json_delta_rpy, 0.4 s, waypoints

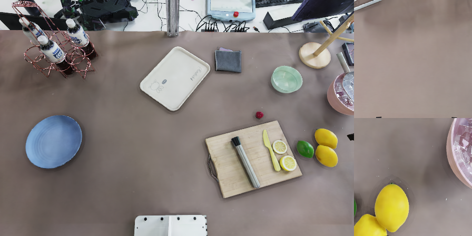R 403 -698 133, 9 -9 -99, 38 -92 11, 88. L 424 856 251, 6 0 -100, 3 -100 0, 88. Camera 212 -14 816, 35 -2 -94, -1 -100 1

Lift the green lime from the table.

{"right": {"position": {"x": -66.1, "y": 121.2, "z": -37.1}, "rotation": {"roll": 8.0, "pitch": -4.1, "yaw": 13.3}}}
